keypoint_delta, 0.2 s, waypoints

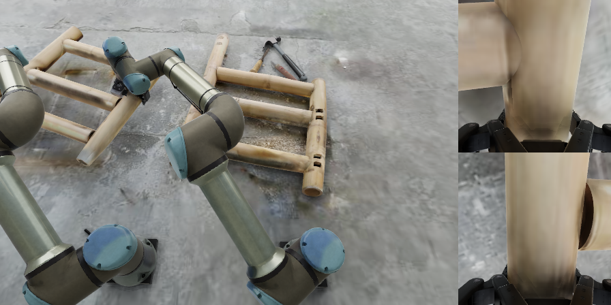R -380 890 810, -7 98 17, -93 -13 35, 71. L -914 886 845, 1 95 30, -90 -12 41, 76. Camera 952, 2 85 52, 100 -2 0

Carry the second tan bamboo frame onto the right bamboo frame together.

R516494502463495513537505485 L515495501536505483465495516
